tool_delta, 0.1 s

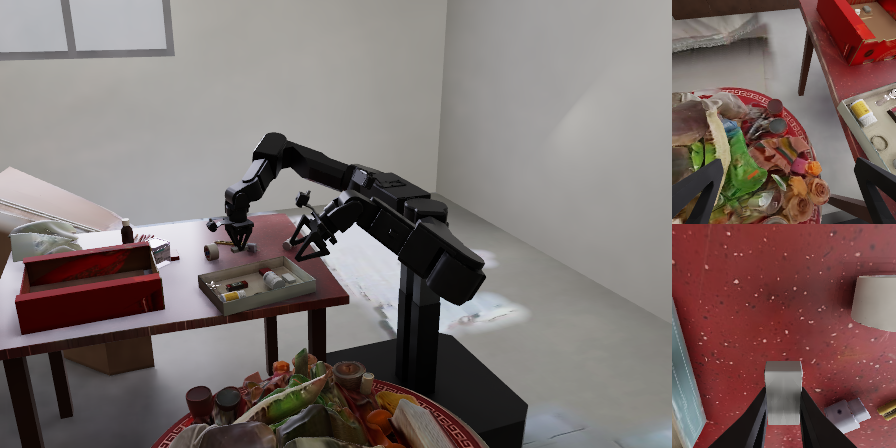R -315 730 1788, -1 100 0, -56 0 83, 23. L -94 547 1322, -78 61 -15, -19 0 98, 99. Base. Camera 803, 0 34 94, 100 0 0

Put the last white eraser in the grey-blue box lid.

R502494497501499502477 L500500500500500500500 B500500500
